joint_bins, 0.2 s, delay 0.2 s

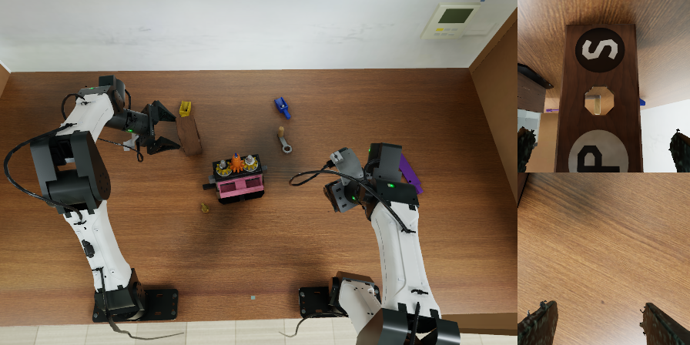R joints -12 63 45 -47 -18 -33, 257 -247 144, 45 21 -86, 43 -90 0, 56. L joints 7 128 100 -58 49 -93, 453 186 95, 14 -74 -66, 98 18 1, 90. Camera -46 -36 878, 43 -2 -90, -2 -100 2

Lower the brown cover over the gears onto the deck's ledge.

128 128 128 128 128 128 154 128 128 128 128 128 128 248
